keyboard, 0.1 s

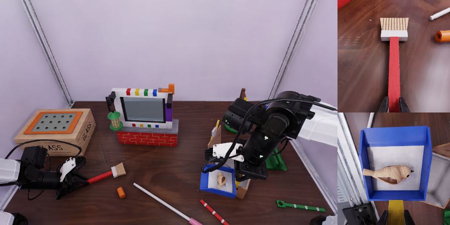R 189 479 304, -14 99 5, 20 -2 98, 20. L -318 647 384, 71 63 32, 43 -3 -90, 13. Camera 663, -1 64 77, 100 1 0

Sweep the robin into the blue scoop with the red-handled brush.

R> d9 r1 w10 i1 e3 j1 x20 L> x13
